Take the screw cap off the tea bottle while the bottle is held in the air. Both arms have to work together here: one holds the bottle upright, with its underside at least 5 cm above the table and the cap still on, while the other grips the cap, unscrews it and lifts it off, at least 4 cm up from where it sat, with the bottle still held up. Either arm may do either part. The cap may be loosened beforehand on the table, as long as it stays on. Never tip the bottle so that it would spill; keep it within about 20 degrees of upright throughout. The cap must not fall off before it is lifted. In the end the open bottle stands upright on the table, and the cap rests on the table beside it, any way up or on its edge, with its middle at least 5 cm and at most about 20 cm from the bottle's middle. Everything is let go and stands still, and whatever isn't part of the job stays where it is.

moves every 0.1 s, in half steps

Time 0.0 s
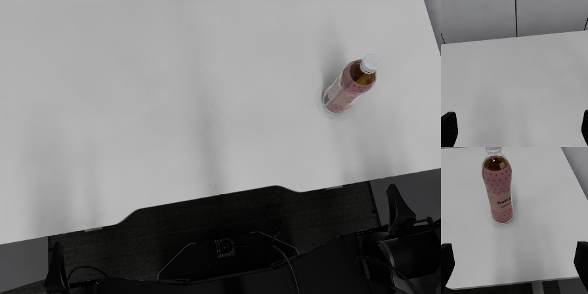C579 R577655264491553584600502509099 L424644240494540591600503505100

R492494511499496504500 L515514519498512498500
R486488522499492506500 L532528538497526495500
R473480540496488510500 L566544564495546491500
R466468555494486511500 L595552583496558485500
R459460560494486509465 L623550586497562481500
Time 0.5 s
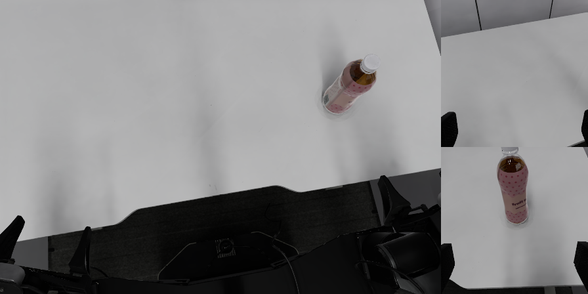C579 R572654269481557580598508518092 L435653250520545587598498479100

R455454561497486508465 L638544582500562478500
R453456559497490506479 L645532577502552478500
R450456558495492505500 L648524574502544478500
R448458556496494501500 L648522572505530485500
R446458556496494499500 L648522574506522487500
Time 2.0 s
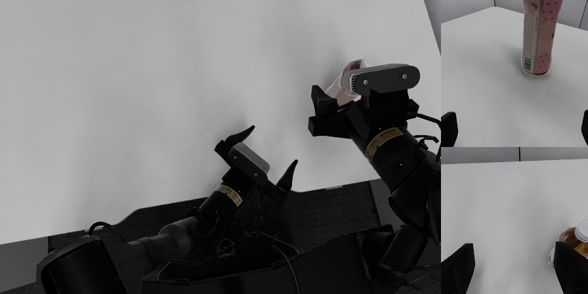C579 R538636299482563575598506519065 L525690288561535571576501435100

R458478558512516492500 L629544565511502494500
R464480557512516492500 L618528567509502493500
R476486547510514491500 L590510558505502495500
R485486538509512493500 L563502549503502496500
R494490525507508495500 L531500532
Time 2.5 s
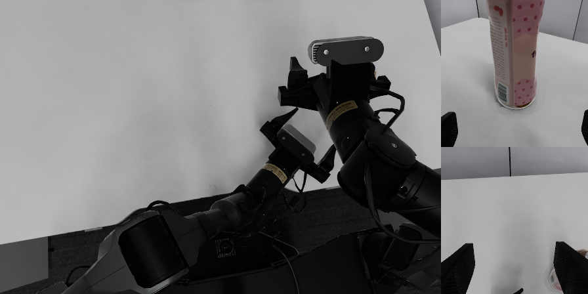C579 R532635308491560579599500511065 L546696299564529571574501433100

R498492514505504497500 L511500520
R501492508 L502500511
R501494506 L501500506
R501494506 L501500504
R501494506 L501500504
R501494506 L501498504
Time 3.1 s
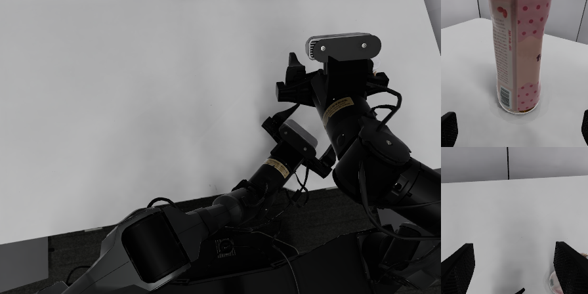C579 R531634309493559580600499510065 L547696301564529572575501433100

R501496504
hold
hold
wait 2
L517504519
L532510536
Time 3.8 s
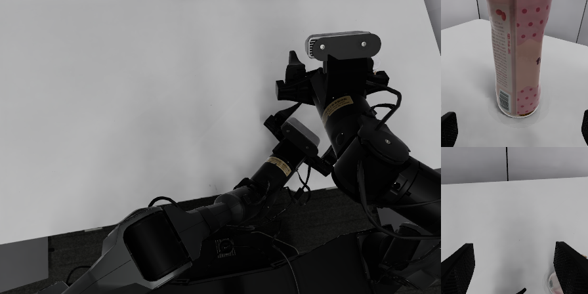C579 R531634310493559580600499509065 L549696303564528572574501433100

L546514552
L551516559
L539512547
L541510547
L546508552
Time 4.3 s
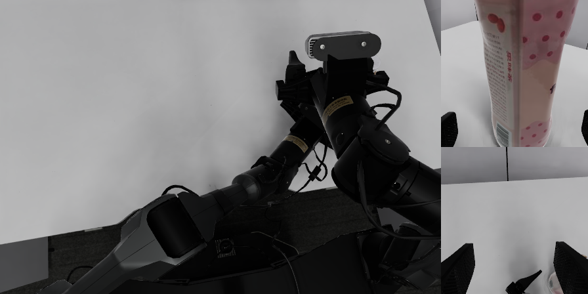C579 R531634310493559580600499509065 L558699314564528572575501434100

L540506541
L529506531
L523506522
L514504513498500502460
L507502505498500502460
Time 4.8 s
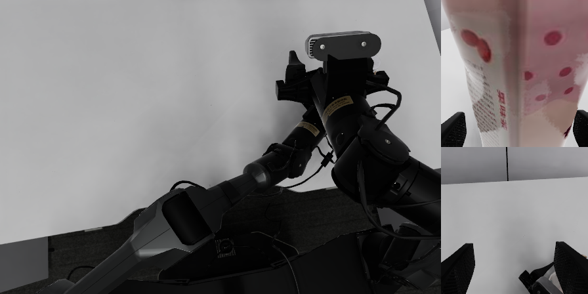C579 R531634310493559580600499509065 L564700320563529572575501434076

L502500502500500500460
L502498500500500500460
L500498502500500500460
L500498502500500500460
L500498502500500500460
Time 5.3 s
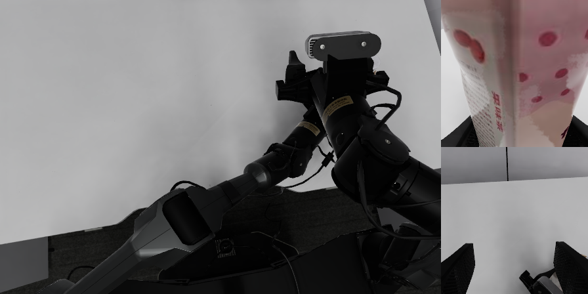C579 R531634310493559580600499509065 L564700320563530571575501434060

L498484500
L498472500
L482442501500496500490
L467412501502490498490
L444396505505482497490
L427380510507476493490
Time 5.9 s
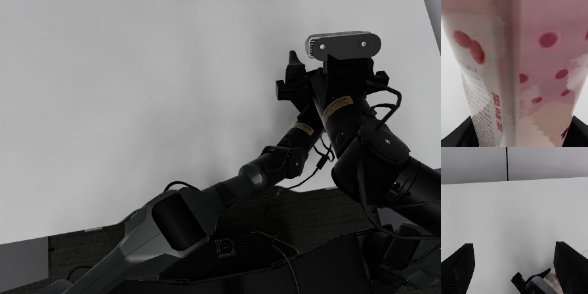C579 R531634310493559580600499509065 L558700318559538571577501436060

L418374515512474490490
L413368522516472487490
L431374525519476485490
L437384524519476483490
L442396519517478485490
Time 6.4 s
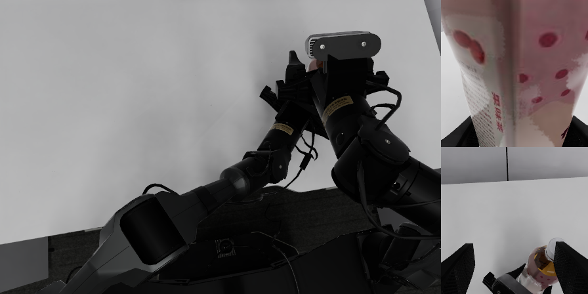C579 R531634310493559580600499509065 L543692318549539578584503446060

L447402515517480485490
L453406516516482487490
L466406519517486485490
L471408517519488485490
L475410516519488485490
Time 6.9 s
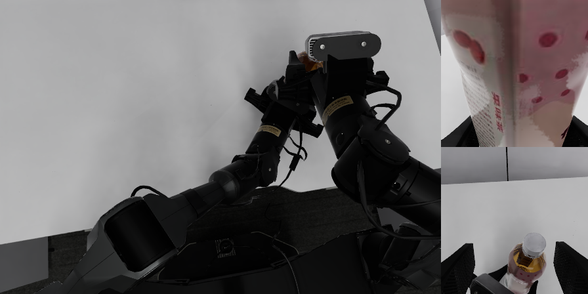C579 R531634310493559580600499509065 L535691318544539581588502452060

L477410516518488487490
L479410517518490487490
L479410517518490487490
L477412516518490487490
L481412517518490487490
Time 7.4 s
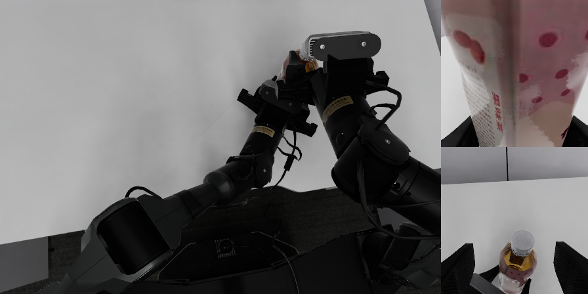C579 R531634310493559580600499509065 L532690319541539582589503454060

L487414516520490487490
L493414515520492487490
L496414513518494487490
L496416511518494487490
L498416512518494487490
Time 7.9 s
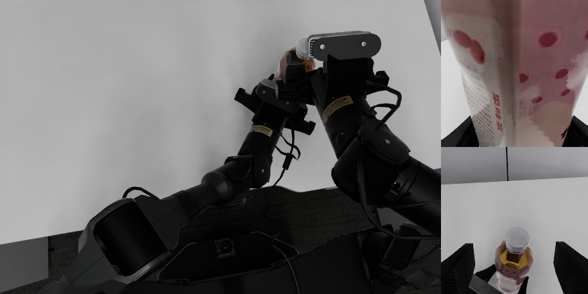C579 R531634310493559580600499509065 L530687319540537584590502456060

L498426512516496489490
L501450506511498494490
L506476503507500497490
L506494499
L505502497
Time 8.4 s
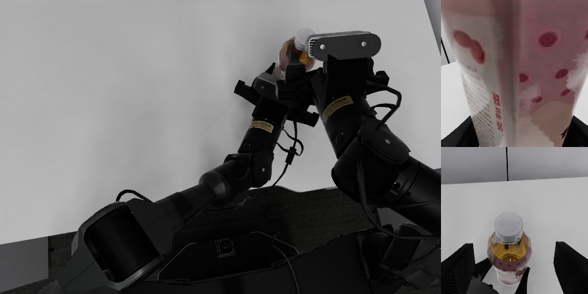C579 R531634310493559580600499509065 L530679321540529587591501458060

L505506497
L502506500
L500504500
L500504500
L500506500
L500504500
L500504500
hold
R494516525
R489530551
R486532557
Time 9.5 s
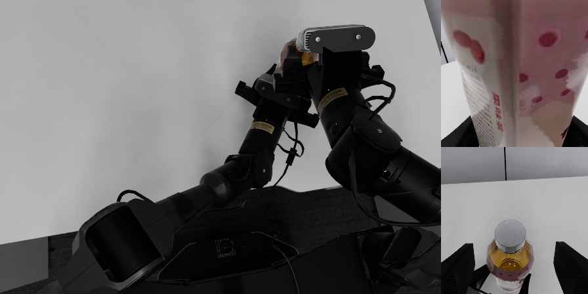C579 R531637314494560580600498508065 L530679321540530587591501458060

R485528550
R489522541
R493512527502498502460
R496506513502498502460
R497500506502498502460
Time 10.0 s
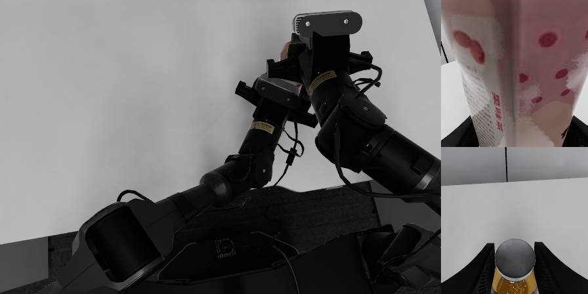C579 R529640320494560580600499508030 L530679321540530587591501458060

R499500504502498500470
R497500504502498500472
R497500504502498502472
R498500502502498502472
R498500502500486500490 L502500498500514500490
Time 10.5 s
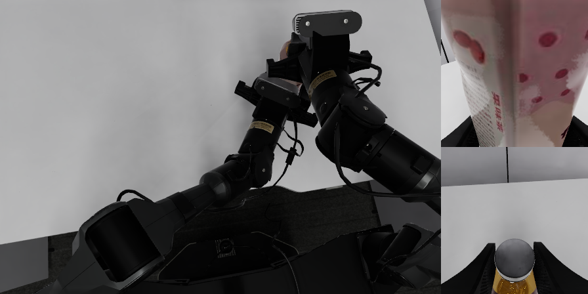C579 R529641320493559580600499510029 L530679321540530587591501458060

R496498501500474500490 L505500497500526500490
R496498499500460500490 L507500495500540500490
R495494495502452502490 L508496491500550502490
R493492493502448502490 L508494489500554502490
R491490492502448502490 L504492489500554500490
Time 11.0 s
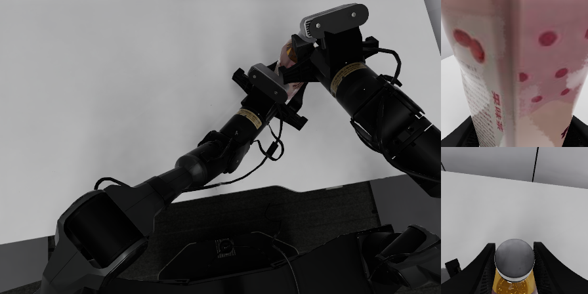C579 R529642321472561574593498536029 L531681321563531571575501434060

R489490492502446502490 L504492489498552500490
R488490490501446504490 L502490488500552498490
R488488490503444505490 L504488490500550498490
R486486489503444507490 L506484491501550496490
R486488487501444504490 L508486491499552494490
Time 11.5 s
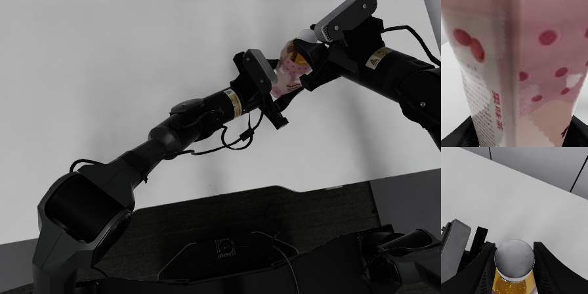C579 R529641321447561559574499567029 L531681321584532545547501412060

R482490487499444504490 L506488489497552493490
R482492487499446504490 L504490489497552493490
R482494487499446504490 L504490487495548495490
R484472487497462506490 L504488489495532495490
R486452487497478506490 L503484492495516493490
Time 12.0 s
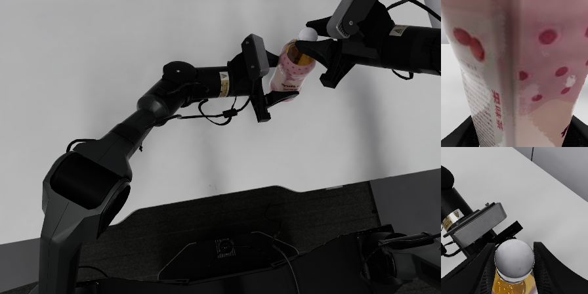C579 R529640320432561540550499587029 L532680320594531516517499401060

R486450487497490506490 L505484495497504493490
R488450490499494506490 L504492499497498493490
R490458490497496504490 L504496501497496495490
R490464488497496504490 L501496506495494495490
R492470488495496503490 L499496506495494495490
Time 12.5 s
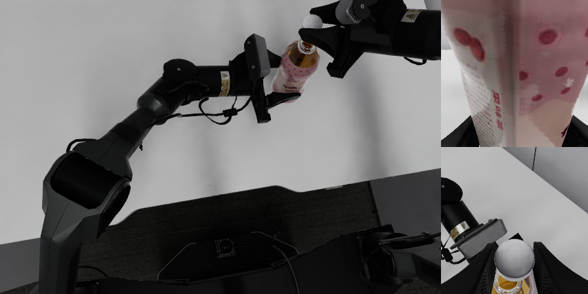C579 R528631321431560540550499587029 L533679318594530513514499401060

R490474488495494503490 L499498506495496495490
R490476488495494503490 L499498506
R490478488495494503490 L499500504
R492478488497496504490
R492480488498496502490
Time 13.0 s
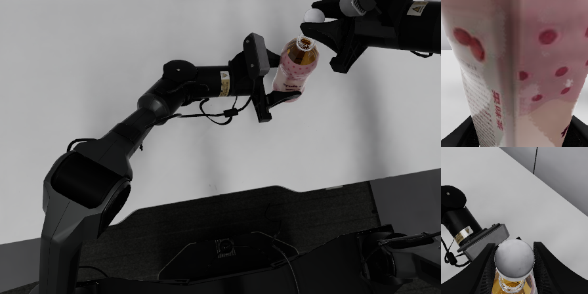C579 R528627321430560540549499587029 L533679319595529514516497401060

R492486488
R490490488496494501490
R490494488495494503490
R490494488495494503490
R490494488497494504490
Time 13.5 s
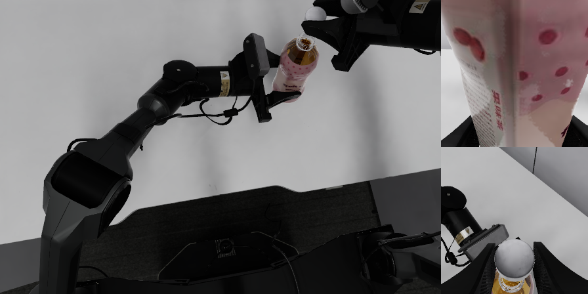C579 R528627321431560539549499587029 L533679319595529514516497401060

R490494488497496504490
R491494490
R493494493
R495494495
R496496497
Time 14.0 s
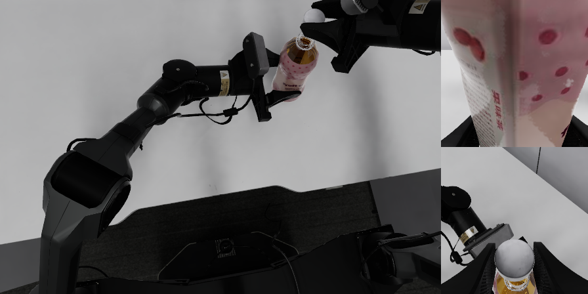C579 R528626320430560538548501588029 L533679319595529514516497401060

R498496498
hold
hold
R528502505503510494490 L500506500
R559506510506520491490 L500510500
R593536514505540483490 L500522500
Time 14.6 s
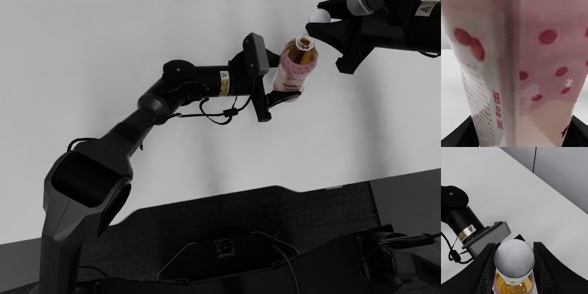C579 R531626319432561542552500585029 L533680319595529514516497401060

R618564520504556478490 L500532500
R616602524500564478490 L498544500
R607624524497566479490 L498552500
R591640524499560480490 L496556497
R580644522503554480490 L499556496
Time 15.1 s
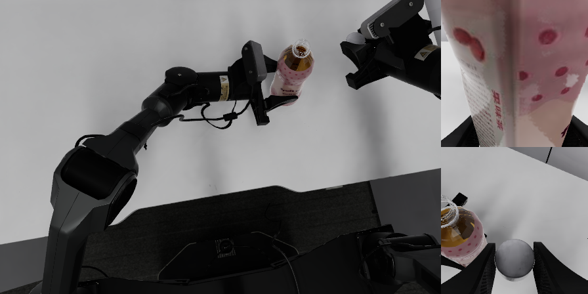C579 R551650322463570561582493558029 L533688319595529515516497401060

R564644519511544482490 L499554496
R556642518515536484490 L499550496
R542644517518524487490 L499544494
R532650514518516489490 L499538494
R519652509519506497490 L499530494
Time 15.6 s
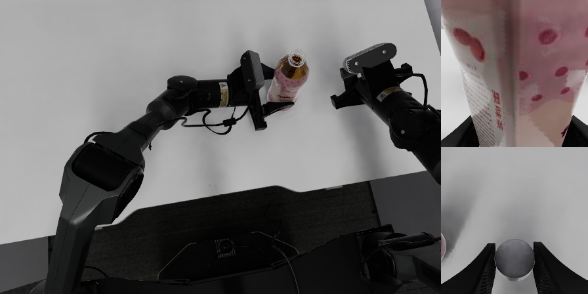C579 R561682323485569571591482537029 L532697319594529515517497401060

R505650507517498509490 L499526494
R489634504515490521490 L499518494
R487618502509490530490 L499512494
R494588501507494532490 L499506494
R496568499505496529490 L499504494
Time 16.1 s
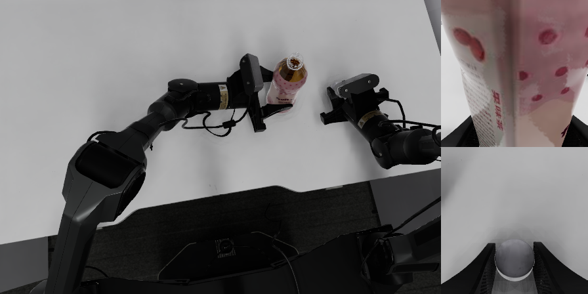C579 R561709324475563573593493537029 L532700319594529515517497401060

R496542497505498521490 L499504492
R497526495504498515490 L499504492
R497512495503498509490 L499504494
R497506493501496506490 L501504496
R495502493501496504533 L500504498500500502540
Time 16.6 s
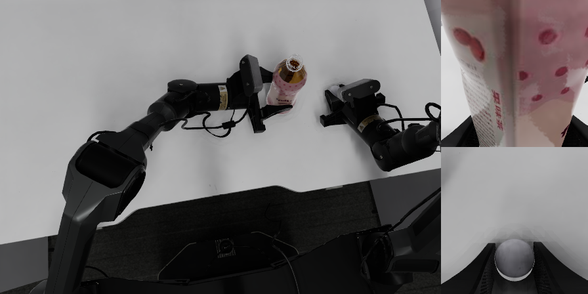C579 R561714324471561574593500537032 L532700319595528514516497401063

R495500495502496502533 L500504498500500502540
R495500495502498502527 L500506498500500502533
R495500495502498502507 L496526499499498508514
R497482493 L474534496496498510500
R500464490 L453530492496498510500
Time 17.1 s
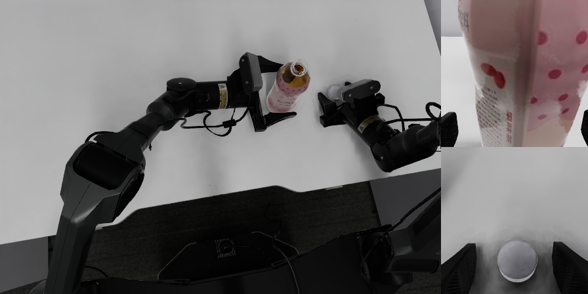C579 R561713324469559574593501538061 L532697318596525514515497401099

R506434479 L419512486499498508500
R514416466 L391490484
R517422458 L395476484
R518438456 L412474483
R511466469 L447488487
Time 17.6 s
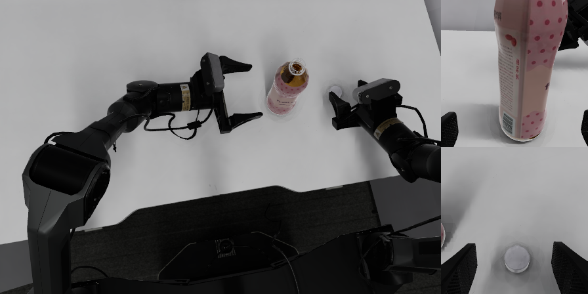C579 R563697319468558575593501538061 L513692317595526516517498402099

R507488483 L478502486
R503498492 L494512489
R505500495 L496514489
R505500497 L496514489
R503500496 L497510493
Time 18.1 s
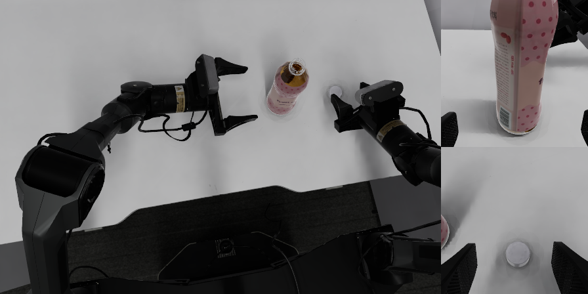C579 R563696317469559575593501538061 L512692315595527515516498401099

R503500496 L498506498
hold
hold
hold
hold
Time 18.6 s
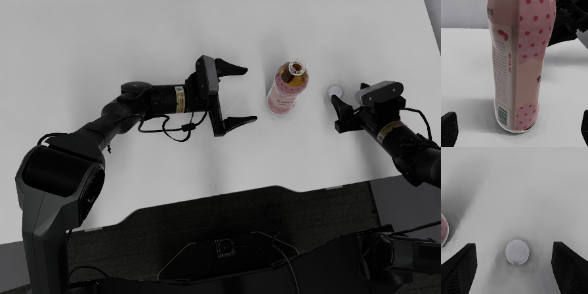C579 R564696317469559574593501538061 L512692315595528514516498401099

hold
hold
hold
hold
hold
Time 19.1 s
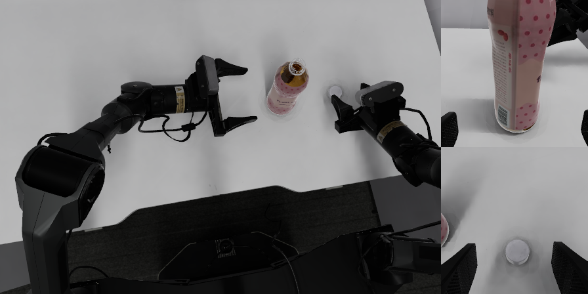C579 R564696317469559574593501538061 L512692315595528514516498401099

hold
hold
hold
hold
hold
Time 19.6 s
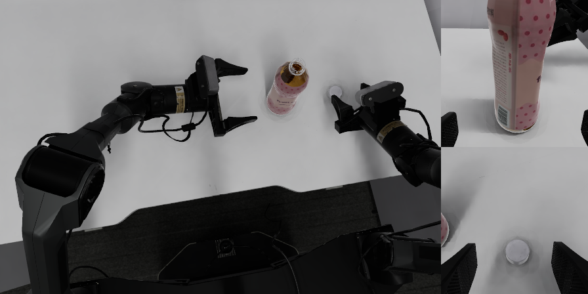C579 R564696317469559574593501538061 L512692315595528514516498401099

done
